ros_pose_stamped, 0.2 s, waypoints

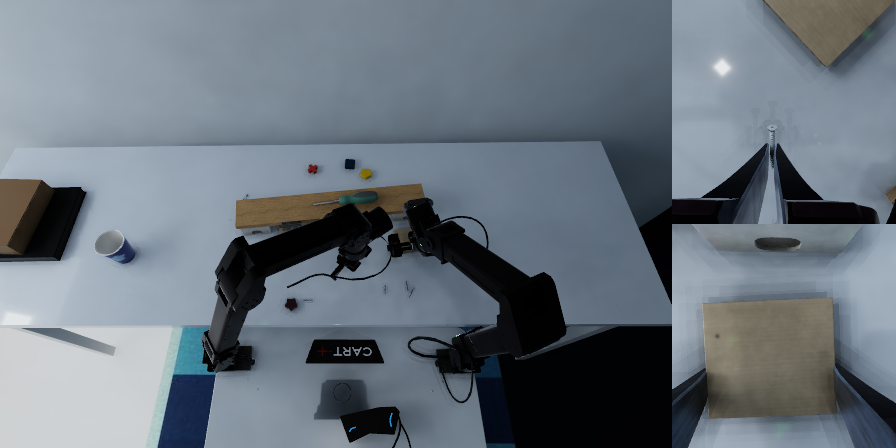R 303 -194 15, 41 6 -91, 17 -99 1, 80. L 238 -30 44, 11 -4 -99, 77 -63 11, 4. Camera -145 6 933, 49 1 -87, 1 -100 -1
right_pose: {position: {x: 0.3031, y: -0.1944, z: 0.0150}, orientation: {x: -0.974, y: -0.083, z: -0.211, w: 0.015}}
right_gripper: {position: 0.0796}
left_pose: {position: {x: 0.2383, y: -0.0299, z: 0.0441}, orientation: {x: 0.902, y: 0.428, z: 0.043, w: 0.042}}
left_gripper: {position: 0.0041}

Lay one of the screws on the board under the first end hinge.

right_pose: {position: {x: 0.2978, y: -0.1820, z: 0.0150}, orientation: {x: -0.974, y: -0.079, z: -0.212, w: 0.014}}
right_gripper: {position: 0.0390}
left_pose: {position: {x: 0.2461, y: -0.0112, z: 0.0443}, orientation: {x: 0.916, y: 0.395, z: 0.050, w: 0.047}}
left_gripper: {position: 0.0014}
